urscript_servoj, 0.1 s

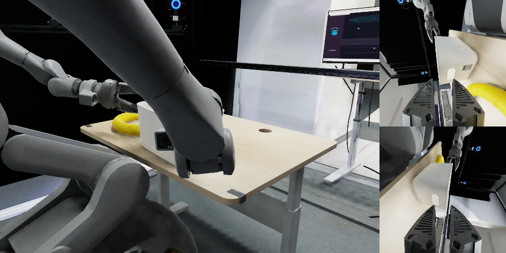R joints -109 -63 -6 -85 -67 24 -50, 378 -270 138, 72 68 -15, 3 19 98, 47. L joints 73 57 37 -86 70 -28 38, 436 75 137, 50 -86 -12, 3 15 -99, 60. Camera -164 -785 353, 66 69 -28, 72 -69 0
servoj([-1.9037, -1.1027, -0.1132, -1.4895, -1.1652, 0.4153, -0.8754]) # right
rq_move(155) # right
servoj([1.2779, 0.9879, 0.6463, -1.5078, 1.2197, -0.4858, 0.6683]) # left
rq_move(127) # left

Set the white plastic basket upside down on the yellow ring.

servoj([-1.8694, -1.0855, -0.1305, -1.4985, -1.1674, 0.4156, -0.8406]) # right
rq_move(152) # right
servoj([1.2627, 0.9637, 0.6544, -1.5015, 1.2247, -0.4833, 0.6504]) # left
rq_move(146) # left
